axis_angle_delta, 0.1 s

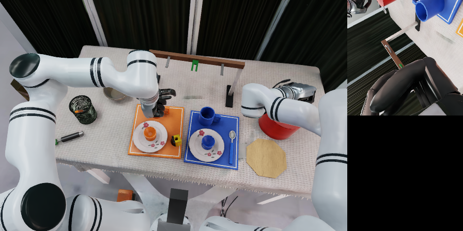R 472 -363 128, 1 0 -100, 77 -64 0, 24, tips -21 101 113, -40 121 135, -37 79 86, -44 88 62, -63 86 55. L 405 65 215, 69 -64 -34, 10 55 -83, 25, tips 4 94 112, 25 117 141, 24 83 82, 40 84 70, 57 81 61. Camera 5 1 834, 47 7 -88, 15 -99 0

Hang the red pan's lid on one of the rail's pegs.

right position: 0.0 -0.1 -0.1; rotation: 0.30 0.91 -0.28 0.1; gripper: 0.0; index: 0.0 0.0 0.0
left rotation: 0.31 0.22 -0.93 0.1; gripper: 3.1; thumb: 0.0 0.0 0.0; index: 0.0 0.0 0.0; middle: 0.0 0.0 0.0
